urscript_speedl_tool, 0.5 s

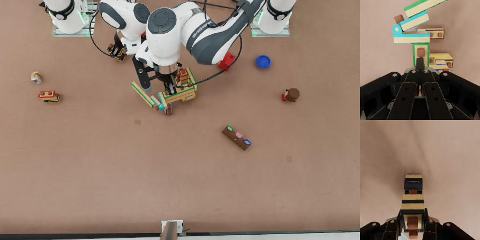R -289 975 679, -47 87 18, -36 -1 -93, 32. L -33 808 397, 1 100 0, -35 0 94, 1. Camera 1050, 1 95 32, 100 -2 0

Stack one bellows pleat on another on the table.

speedl(in_tool([0.003, 0.000, 0.007, 0.00, 0.00, 0.00]), a=5) # right
rq_move(254) # right
speedl(in_tool([0.000, 0.000, 0.000, 0.00, 0.00, 0.00]), a=5) # left
rq_move(254) # left
